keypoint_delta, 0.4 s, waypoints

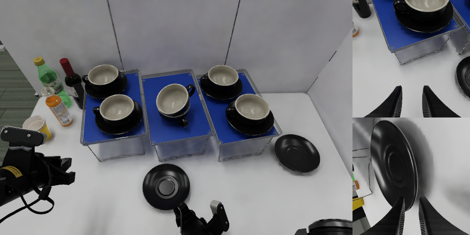R 9 679 179, -41 62 67, 31 79 -54, 15. L -264 467 233, 14 75 65, 98 -1 -20, 21. Camera 732, 0 79 61, 100 0 0

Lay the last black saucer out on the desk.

R506497499503505495501498500 L500501499504500499495500501
